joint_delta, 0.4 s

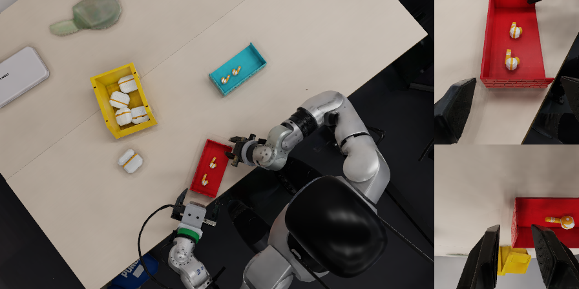R joints -59 -34 65 -27 -73 -32 76, 235 14 30, 50 27 -82, -48 88 0, 31. L joints 17 51 14 -26 -23 16 -57, 187 159 37, 39 -72 -58, -88 -48 1, 82. Camera 225 67 952, 4 -4 -100, -68 -74 0

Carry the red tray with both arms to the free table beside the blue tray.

R503506507518481501482494 L472489453506525510523494
